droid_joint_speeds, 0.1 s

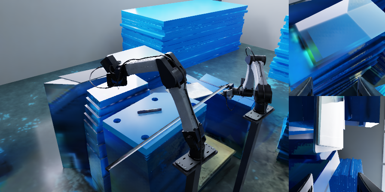R joints -49 158 63 69 -62 -109, 401 -510 541, 94 26 -21, 22 -2 98, 49. L joints 15 116 95 -25 36 30, 541 313 818, 70 -43 -57, -51 -86 1, 49. Camera -460 954 1401, 67 -56 -49, -64 -77 0

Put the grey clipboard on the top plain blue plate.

[0.05, -0.86, -0.50, -0.67, 0.54, -0.10, 0.50, 0.00, 0.00, 0.00, 0.00, 0.00, 0.00, 0.50]
